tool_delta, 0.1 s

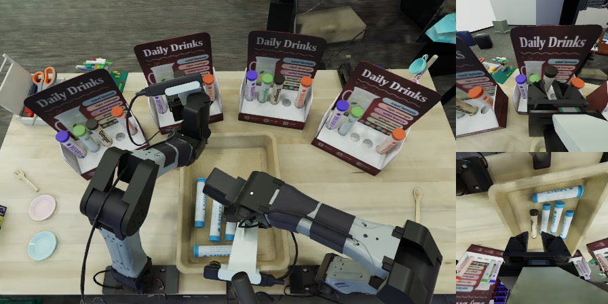R 41 744 168, 1 99 10, -99 0 11, 38. L -152 681 544, -33 20 92, 94 5 33, 27. Camera 844, -1 90 43, 100 2 0

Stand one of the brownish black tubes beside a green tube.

R500500500500500500501 L495505503498500502482
